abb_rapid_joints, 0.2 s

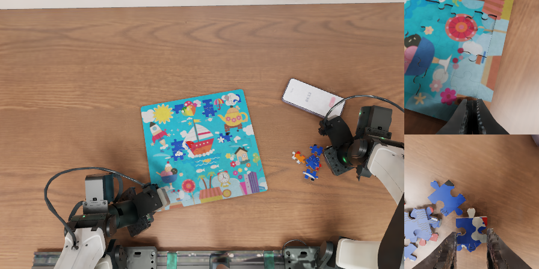R joints -14 88 37 -25 -4 -39, 264 -305 32, 25 1 -97, 41 -91 10, 26. L joints 2 55 4 -21 38 61, 138 157 20, 28 -60 -75, -90 -43 1, 0. Camera 27 30 890, 33 1 -95, 0 -100 -2
T_ROB_R: MoveAbsJ [-13.8,88.0,37.0,-25.3,-4.5,-39.3], vmax, fine, tool0;
T_ROB_R: g_MoveTo 26.0;
T_ROB_L: MoveAbsJ [2.3,54.8,4.3,-21.5,38.4,60.9], vmax, fine, tool0;
T_ROB_L: g_MoveTo 0.0;

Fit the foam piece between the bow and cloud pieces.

T_ROB_R: MoveAbsJ [-14.0,86.3,36.9,-25.3,-5.0,-39.9], vmax, fine, tool0;
T_ROB_R: g_MoveTo 22.2;
T_ROB_L: MoveAbsJ [2.5,55.5,3.5,-23.0,36.0,61.5], vmax, fine, tool0;
